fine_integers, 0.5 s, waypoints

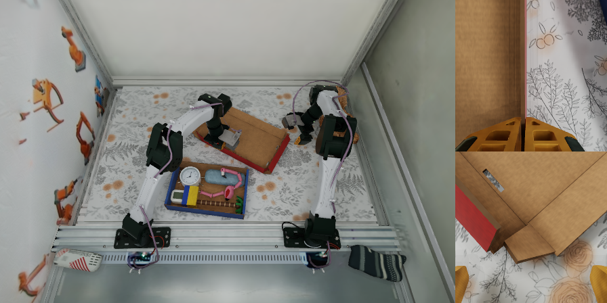R 443 -290 30, -13 45 -88, 96 30 1, 91. L 370 24 38, -18 -20 -96, -86 51 5, 2. Camera -179 -1 946, 50 0 -87, 0 -100 0
44281,-29010,3010,-16143,-21944,-4150,9114,36970,2429,3828,14310,-25045,1231,245

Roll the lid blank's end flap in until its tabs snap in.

43514,-27869,2833,-16084,-21746,-3349,9234,37394,2412,3810,14455,-25038,1213,0
